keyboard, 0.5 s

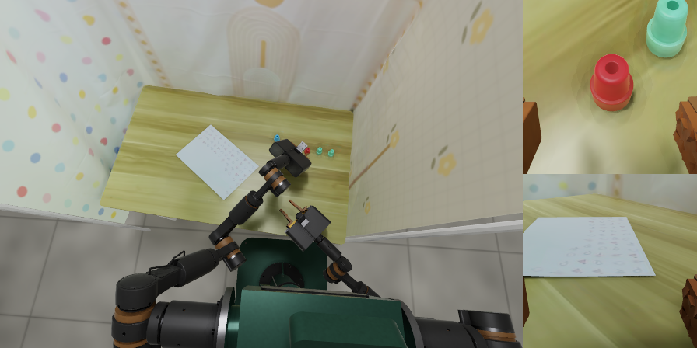R 94 943 144, -69 1 72, 72 1 69, 42. L 161 956 370, 53 70 48, 68 0 -74, 36. Camera 1042, 0 96 28, 100 0 0

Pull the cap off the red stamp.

esc
